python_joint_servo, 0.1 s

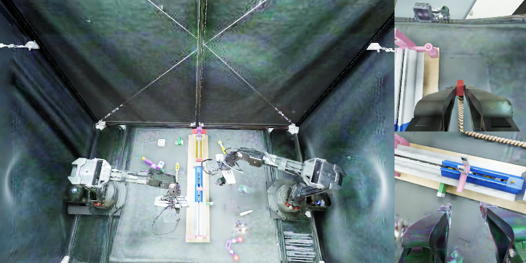R joints -25 -6 27 38 53 -59, 63 -86 181, -31 47 -83, 93 32 -17, 36. L joints 1 6 16 -31 71 101, -94 107 133, -49 2 -87, 0 100 2, 9. Camera -208 17 1216, 45 -1 -89, 2 -100 2
right.servo_j([-0.439, -0.110, 0.463, 0.658, 0.927, -1.037])
right.gripper.move(0.036)
left.servo_j([0.010, 0.100, 0.280, -0.544, 1.241, 1.755])
left.gripper.move(0.009)

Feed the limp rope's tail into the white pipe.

right.servo_j([-0.470, -0.103, 0.476, 0.719, 0.967, -1.111])
left.servo_j([0.047, 0.076, 0.246, -0.590, 1.292, 1.778])
left.gripper.move(0.000)
